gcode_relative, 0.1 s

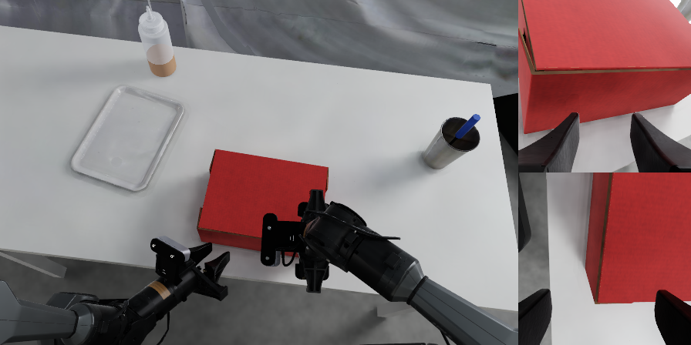R 191 -79 162, 21 2 -98, 97 9 21, 75. L 162 87 81, 71 -52 -48, -37 -85 37, 39. Camera -2 14 851, 42 2 -91, 14 -99 5

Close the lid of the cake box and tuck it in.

M2
